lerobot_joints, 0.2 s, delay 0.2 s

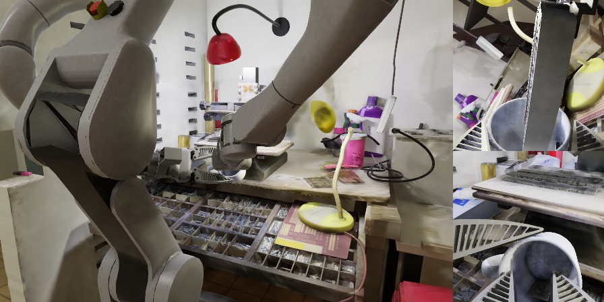R joints -112 -55 -31 -118 6 24 -28, 172 -83 84, 79 44 -43, 49 -87 0, 35. L joints 98 20 18 -94 80 -35 32, 180 -73 84, 63 -77 -9, -46 -27 -84, 83. Camera -619 -460 320, 88 43 -21, 43 -90 -1
{"right_j1.pos": -111.9, "right_j2.pos": -54.9, "right_j3.pos": -31.3, "right_j4.pos": -118.5, "right_j5.pos": 5.9, "right_j6.pos": 23.8, "right_j7.pos": -28.3, "right_grip.pos": 29, "left_j1.pos": 97.9, "left_j2.pos": 20.4, "left_j3.pos": 18.0, "left_j4.pos": -94.1, "left_j5.pos": 79.5, "left_j6.pos": -35.3, "left_j7.pos": 31.6, "left_grip.pos": 69}

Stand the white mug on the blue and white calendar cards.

{"right_j1.pos": -117.2, "right_j2.pos": -58.3, "right_j3.pos": -29.7, "right_j4.pos": -120.4, "right_j5.pos": 4.2, "right_j6.pos": 26.6, "right_j7.pos": -31.7, "right_grip.pos": 28, "left_j1.pos": 97.9, "left_j2.pos": 20.4, "left_j3.pos": 18.0, "left_j4.pos": -94.1, "left_j5.pos": 79.5, "left_j6.pos": -35.3, "left_j7.pos": 31.6, "left_grip.pos": 35}
